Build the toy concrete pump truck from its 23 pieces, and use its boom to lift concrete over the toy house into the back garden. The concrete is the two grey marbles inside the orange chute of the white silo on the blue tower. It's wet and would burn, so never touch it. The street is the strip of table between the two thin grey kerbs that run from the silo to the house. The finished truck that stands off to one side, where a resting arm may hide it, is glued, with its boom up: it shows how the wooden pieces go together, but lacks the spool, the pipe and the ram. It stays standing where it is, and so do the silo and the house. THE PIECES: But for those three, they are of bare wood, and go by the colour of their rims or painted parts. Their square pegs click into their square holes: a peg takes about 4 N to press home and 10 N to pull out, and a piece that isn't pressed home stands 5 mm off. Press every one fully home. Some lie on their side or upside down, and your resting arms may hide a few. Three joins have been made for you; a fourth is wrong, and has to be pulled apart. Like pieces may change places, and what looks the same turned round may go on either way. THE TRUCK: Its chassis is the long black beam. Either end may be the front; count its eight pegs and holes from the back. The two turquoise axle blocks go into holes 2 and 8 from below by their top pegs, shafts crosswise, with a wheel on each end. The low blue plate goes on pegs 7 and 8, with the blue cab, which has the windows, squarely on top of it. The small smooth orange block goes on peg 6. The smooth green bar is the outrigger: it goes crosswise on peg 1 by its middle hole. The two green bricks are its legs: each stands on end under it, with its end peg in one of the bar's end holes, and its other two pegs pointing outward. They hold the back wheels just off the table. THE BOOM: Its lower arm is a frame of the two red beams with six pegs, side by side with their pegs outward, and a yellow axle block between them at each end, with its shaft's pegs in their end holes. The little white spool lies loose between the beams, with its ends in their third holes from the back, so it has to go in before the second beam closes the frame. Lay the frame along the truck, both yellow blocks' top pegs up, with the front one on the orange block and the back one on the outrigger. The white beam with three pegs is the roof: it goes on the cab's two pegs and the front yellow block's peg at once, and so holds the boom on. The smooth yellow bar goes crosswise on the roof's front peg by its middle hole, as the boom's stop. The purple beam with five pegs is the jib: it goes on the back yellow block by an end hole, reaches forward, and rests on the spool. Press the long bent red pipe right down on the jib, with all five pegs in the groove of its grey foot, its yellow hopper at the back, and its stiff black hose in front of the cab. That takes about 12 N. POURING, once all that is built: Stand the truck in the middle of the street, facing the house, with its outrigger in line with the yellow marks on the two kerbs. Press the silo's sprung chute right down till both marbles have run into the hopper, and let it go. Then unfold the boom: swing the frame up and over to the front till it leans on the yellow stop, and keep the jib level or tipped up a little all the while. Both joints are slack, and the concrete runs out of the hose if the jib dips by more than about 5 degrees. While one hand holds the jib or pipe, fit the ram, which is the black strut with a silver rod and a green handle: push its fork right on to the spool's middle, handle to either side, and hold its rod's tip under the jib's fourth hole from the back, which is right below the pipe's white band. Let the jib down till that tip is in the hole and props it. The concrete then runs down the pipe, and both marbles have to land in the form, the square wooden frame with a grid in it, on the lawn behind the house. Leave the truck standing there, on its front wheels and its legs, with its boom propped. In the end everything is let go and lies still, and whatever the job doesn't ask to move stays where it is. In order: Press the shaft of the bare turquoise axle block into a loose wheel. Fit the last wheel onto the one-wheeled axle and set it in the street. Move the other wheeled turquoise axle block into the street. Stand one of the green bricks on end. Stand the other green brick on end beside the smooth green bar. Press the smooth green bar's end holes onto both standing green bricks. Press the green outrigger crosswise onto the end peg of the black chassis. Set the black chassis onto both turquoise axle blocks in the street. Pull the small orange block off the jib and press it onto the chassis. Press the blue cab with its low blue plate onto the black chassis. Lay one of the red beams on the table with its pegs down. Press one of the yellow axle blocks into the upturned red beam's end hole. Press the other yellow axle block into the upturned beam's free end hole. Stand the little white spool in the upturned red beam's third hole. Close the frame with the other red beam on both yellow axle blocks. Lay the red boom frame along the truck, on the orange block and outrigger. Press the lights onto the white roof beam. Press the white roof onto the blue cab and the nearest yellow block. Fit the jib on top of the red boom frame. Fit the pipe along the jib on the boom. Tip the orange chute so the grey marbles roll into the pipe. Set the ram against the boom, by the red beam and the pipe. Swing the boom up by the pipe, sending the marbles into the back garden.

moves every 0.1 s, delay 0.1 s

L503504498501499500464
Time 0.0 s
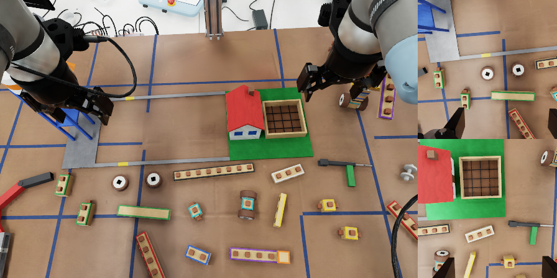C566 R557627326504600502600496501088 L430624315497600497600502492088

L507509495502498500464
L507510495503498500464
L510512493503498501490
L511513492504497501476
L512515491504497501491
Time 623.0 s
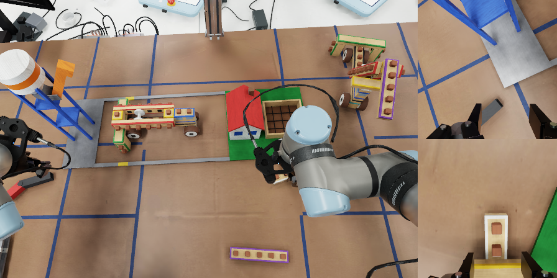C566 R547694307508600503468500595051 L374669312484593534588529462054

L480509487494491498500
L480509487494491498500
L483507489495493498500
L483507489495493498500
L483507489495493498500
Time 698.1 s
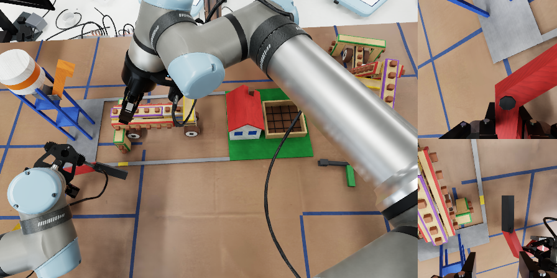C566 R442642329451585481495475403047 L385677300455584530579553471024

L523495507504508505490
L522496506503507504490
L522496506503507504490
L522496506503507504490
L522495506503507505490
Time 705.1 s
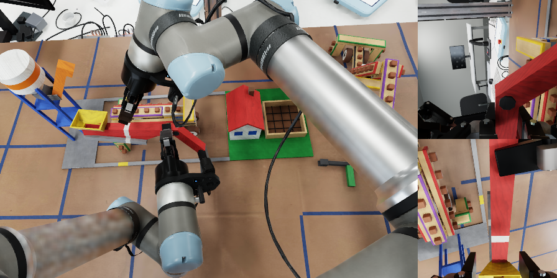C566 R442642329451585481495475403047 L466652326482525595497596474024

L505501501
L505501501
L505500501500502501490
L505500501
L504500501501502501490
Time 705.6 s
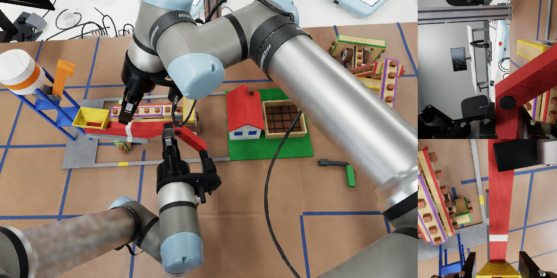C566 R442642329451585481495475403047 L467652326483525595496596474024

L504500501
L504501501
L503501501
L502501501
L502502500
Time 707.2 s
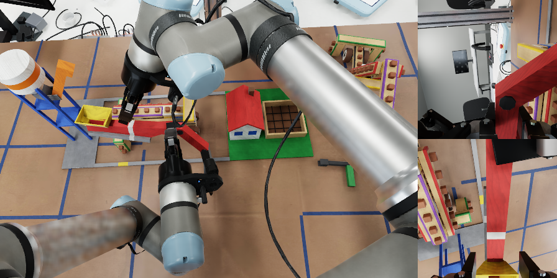C566 R442642329451585481495475403047 L468652327485524596495597475024

R493515496
R493516496
R493515496
R493514497
R493513497
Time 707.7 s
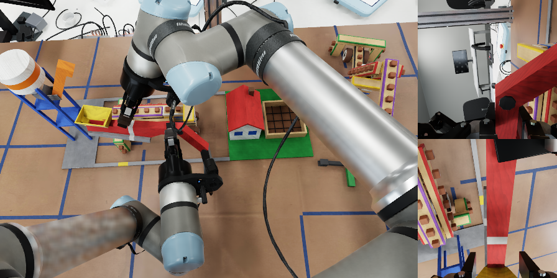C566 R440645328451585481495475403047 L468652327485524596495597475024

R494512497
R494511497500500499500
R495510497
R496509497
R496508498
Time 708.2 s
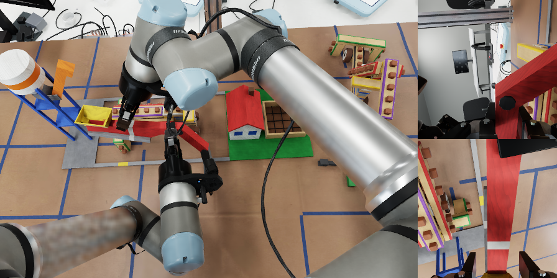C566 R438648328451585481495475403047 L468652327485524596495597475024

R496508498
R496507498
R496507498
R497507498
R497507498
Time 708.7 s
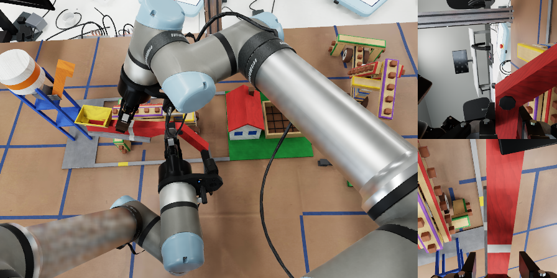C566 R437650328451585481494475403047 L468652327485524596495597475024

R497507498
R497506498
R497506498
R497506498
R497506498
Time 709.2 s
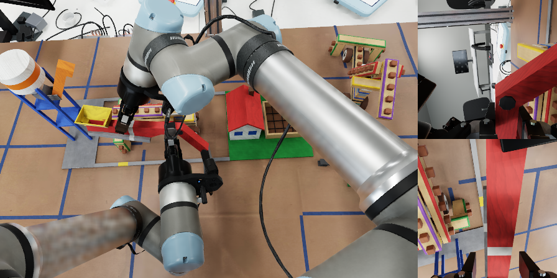C566 R437651327451585481494475403047 L468652327485524596495597475024

R497506498
R497506498
R498506498
R498505498
R499504499
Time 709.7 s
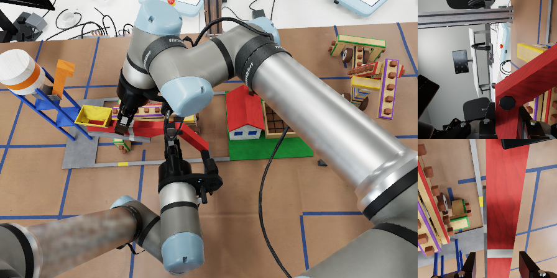C566 R436652327451585481494475403047 L468652327485524596495597475024

R499504499
R499503499
R499503499499500500460
R499502499499500500460
R499501499500500500460
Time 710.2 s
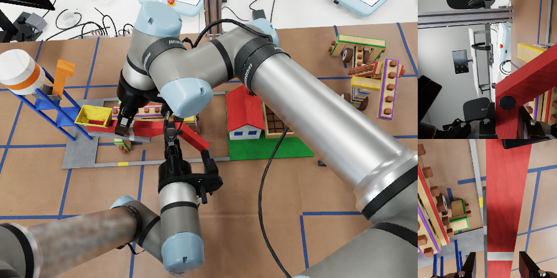C566 R436653327451585481494475403047 L468652327485524596495597475024

hold
R500499500500500500466
R500499500500500500476
R500499500500500500476
R500499500500500500476
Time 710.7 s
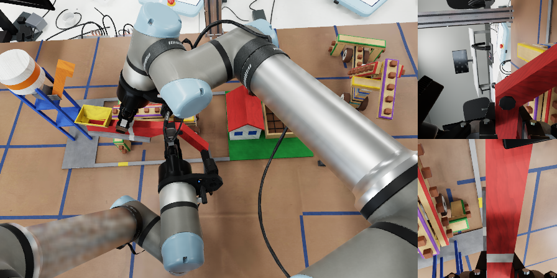C566 R436653327451585481494475403024 L468652327484524596495597475024

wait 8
L500500500500500501516
L500500500500500501516
L500500500500500501516
L500500500500500501516
L500500500500500500514
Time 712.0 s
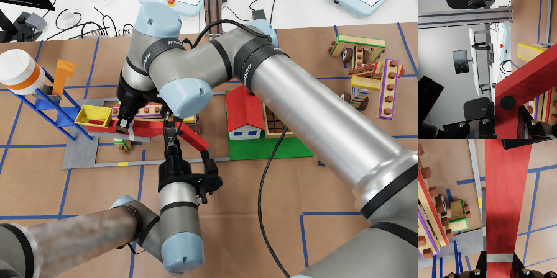C566 R436653327451585480494475403024 L468652327484524596494597475033

hold
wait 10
R500501504 L501498495
R499502509 L502497491
R499504514501500499490 L503496486
R499508519502499498490 L503495483
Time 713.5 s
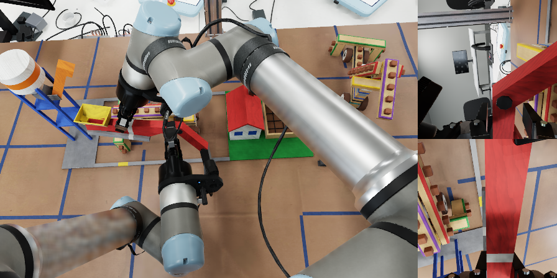C566 R435652327451585481494475403024 L469652326485524596494597475040

R499509521503499498490 L503495481
R500510523504498498490 L503494480
R500510522504498498490 L503494481
R501510523505498498490 L501494485499500500460
R501511523506498497490 L499494488498500500460
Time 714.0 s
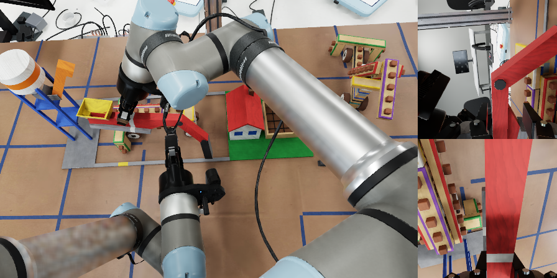C566 R435654333453587483495479402024 L470650320485524596494597475040

R502511523507497497490 L497493491497500500460
R502511524507497497490 L495493493496499500490
R502511524508497496490 L495492495496499500472
R502511524508497496490 L494493495496499500487
R502511522507497497490 L495493496496500500500
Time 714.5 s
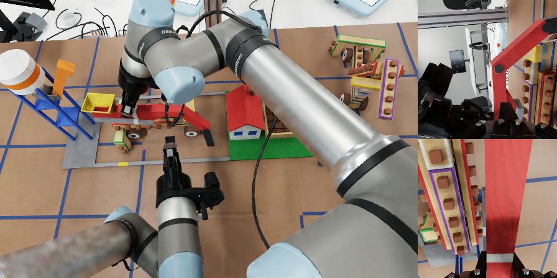C566 R436657340456589488497486401024 L469648317484527595494596472000

R501511520507497497490 L491492500495500500500
R501511519506497497490 L488490503493499500500
R501511518506497497490 L485489506492499500500
R501511518506498497490 L483488508491499499500
R501511518506498497490 L481488509490499499500
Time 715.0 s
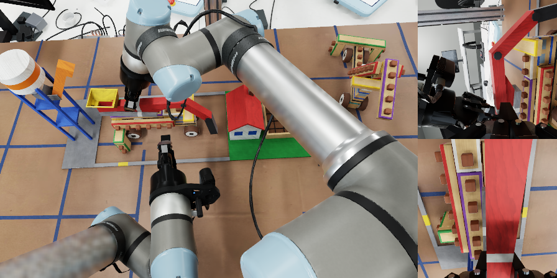C566 R437659347459591494500493400024 L466646318484533593494594466000

R501511517506498497490 L482488509490499499500
R500511513504498498490 L481488509490499500500
R500511509503498498490 L481488509490499500500
R500510506 L481486509490499500500
R500510504 L481486510490499499500
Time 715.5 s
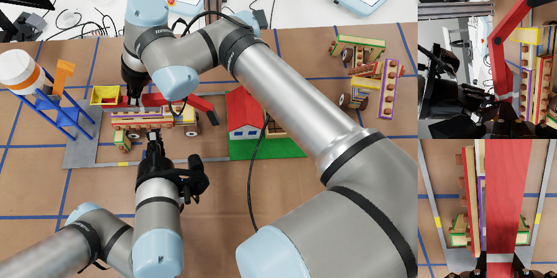C566 R437662351462592498502499400024 L461642320483543589495590456000

R500510503 L481486510490499499500
R500509502 L481486510490499499500
R500508502 L485488508492499500500
R500507501 L484488506491499500500
R500507501 L483488504491499500500
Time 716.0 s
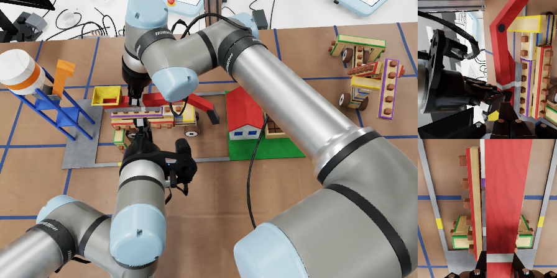C566 R437663352462593498502499400024 L456639323482552584495585447000

R500507500 L481487503490499500500
R500507500 L480487503490499499500
R500507500 L479486503490499499500
R500507500 L479486503490499499500
R500506500 L479486501490499500500
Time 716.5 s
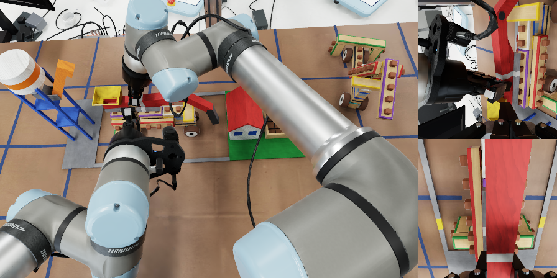C566 R437664353462593499502500400024 L450636324482560578496579438000

R500505499 L479486500490499500500
R501504499 L479486498490499500500
R501503499 L479486497490499500500
R501502499 L478486497490499500500
L478486497490499500500
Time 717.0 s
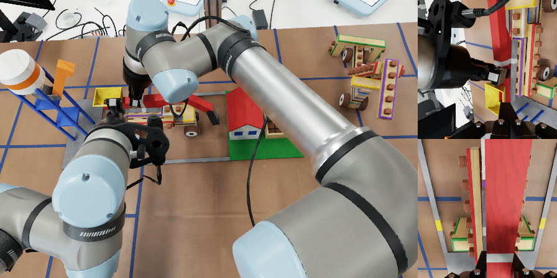C566 R437665353462593498502499400024 L444632324481568571496571430000

L483489498492499500500
L483489497492499499500
L483489497492499499500
L481488497491499499500
L479487496490499500500
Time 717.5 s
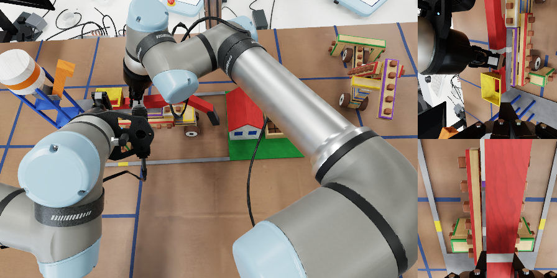C566 R437666352463593498503499400024 L439629323481575564497564423000

L479487496490499500500
L478486496490499500500
L483489497492499500500
L483489496492499500500
L483489495492499500500
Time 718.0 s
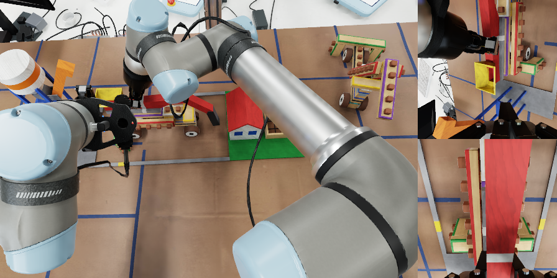C566 R437666352463593498503499400024 L433626322480581555498556417000

L482489493491499500500
L480488492491499499500
L480488491490499499500
L479487491490499499500
L484490493492500500500
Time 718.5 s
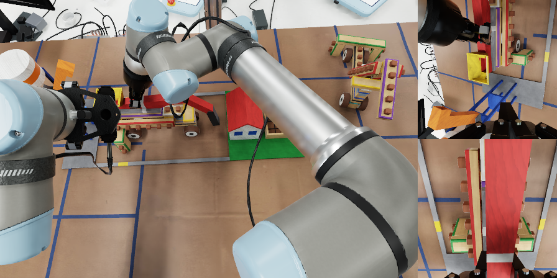C566 R437666352463593498503499400024 L427623319480586547499548412000

L484490492492500500500
L484490491492500500500
L483490490491499500500
L481489489491499500500
L481489488490499500500
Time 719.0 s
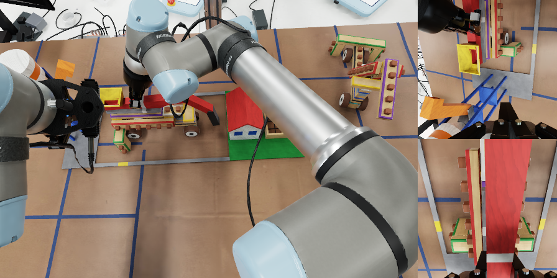C566 R437666352463593498503499400024 L422620317479590539499539408000

L480489487490499500500
L484491490492499500500
L484491489492499500500
L483491489491499499500
L482490489491499499500
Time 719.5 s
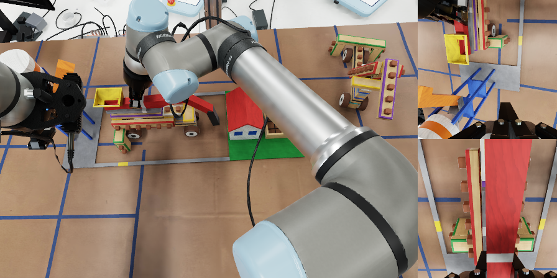C566 R437666352463593498503499400024 L417617313479593530500530405000

L481490488490499499500
L481490488490499500500
L481490488490499500500
L484492490492499500500
L485492491492500500500
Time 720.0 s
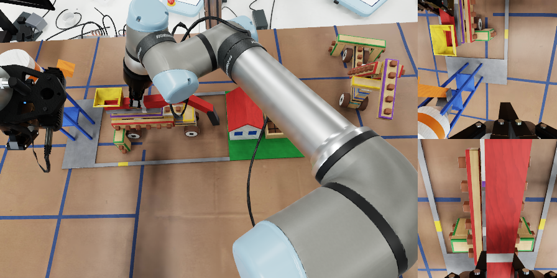C566 R437666352463593498503499400024 L412615309479596520501520402000

L486493492493500500500
L486493492493500500500
L487493492493499500500
L488494493494499500500
L489494494495499500500
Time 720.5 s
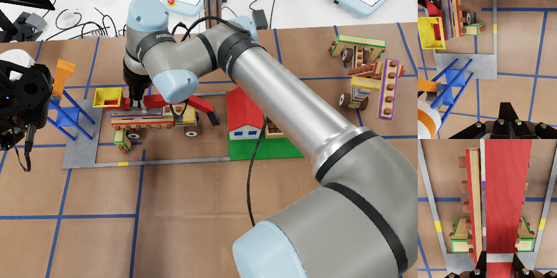C566 R437666352463593498503499400024 L408613307479597512501513401000

L490495495495499500500
L490495495496500500500
L491495496496500500500
L492496496496500500500
L493496497497500500500
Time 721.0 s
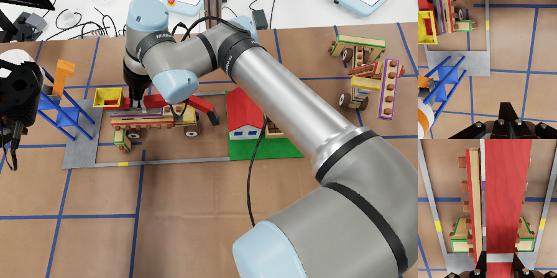C566 R437665352463593498503499400024 L405611305479598507501508400000

L493496497
L494497497497500500500
L495497498
L495498498
L495498499
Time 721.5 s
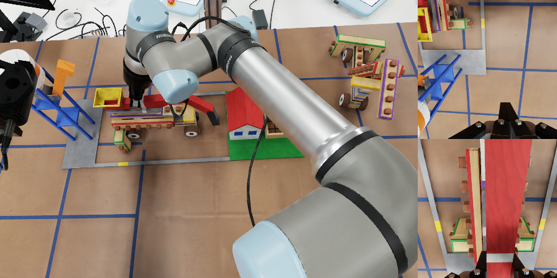C566 R437665352463593498503499400024 L403611304479598504501505400000

L495498499498499500500
L495498499
L495497499
L496497499
L496497499498500500500
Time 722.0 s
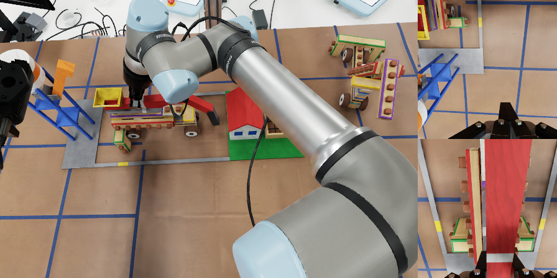C566 R437665352463593498503499400024 L402610303479598502502503400000

L496498499
L495498499
L495498498498500500500
L496498499
L496498499
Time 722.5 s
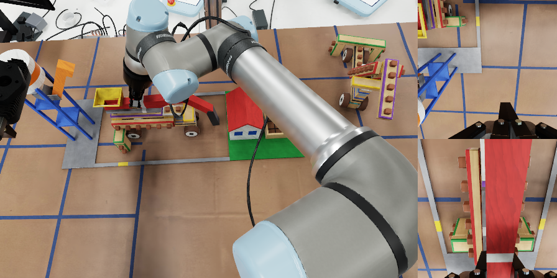C566 R437665352463593498503499400024 L401610302479598501502501400000

L497498500
L498499500
L498499501
hold
hold
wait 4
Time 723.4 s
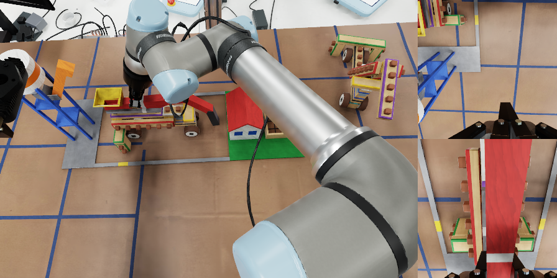C566 R437665352463593498503499400024 L401609302479598500502500400000

hold
R500502500501500500490
R500503500
R500504500
R500504500
R500504499
R500505499
R500505499
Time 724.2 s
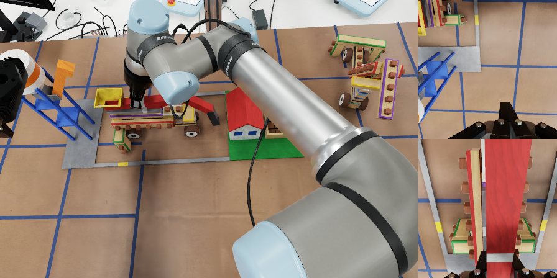C566 R437666353463593499502500400024 L401609302479598500502500400000

R500505499
R499505500
R499505500
R499506500
R499507499
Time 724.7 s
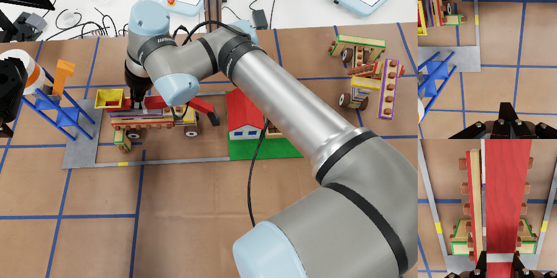C566 R437667353462593499502500400024 L401609302479598500502500400000

R499508499
R499508499
R499507499
R500507499
R500508499
